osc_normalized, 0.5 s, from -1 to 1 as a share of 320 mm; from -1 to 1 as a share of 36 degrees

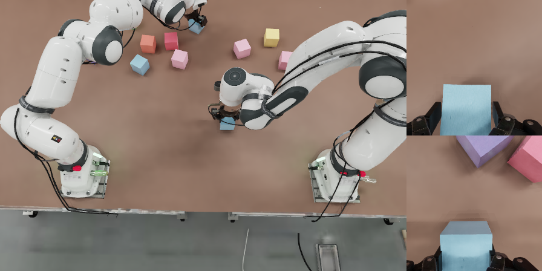R 178 -84 56, 1 0 -100, 2 -100 0, 54. L 720 68 43, 31 -18 -93, -49 -87 1, 70. Camera -311 4 1156, 35 1 -94, 2 -100 -1

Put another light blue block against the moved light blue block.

[-0.001, 0.000, 0.001, 0.002, -0.001, 0.002, -0.59, -0.027, 0.009, 0.133, -0.006, 0.001, 0.009, 0.07]
